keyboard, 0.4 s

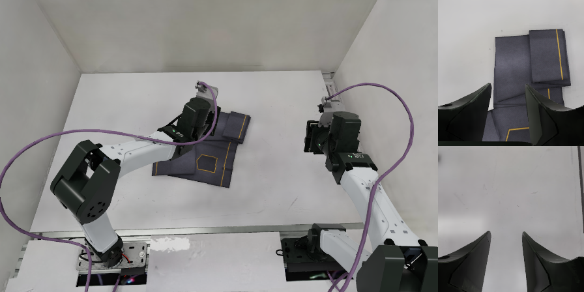R 312 696 432, 1 58 81, 100 -3 1, 39. L -30 713 521, 28 45 85, 95 3 -32, 40. Camera 856, 1 87 50, 100 -1 0

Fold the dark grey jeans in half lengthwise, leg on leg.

R> d20 f1 e1 j1 x1 L> d39 f24 w10 i1 e1 x1
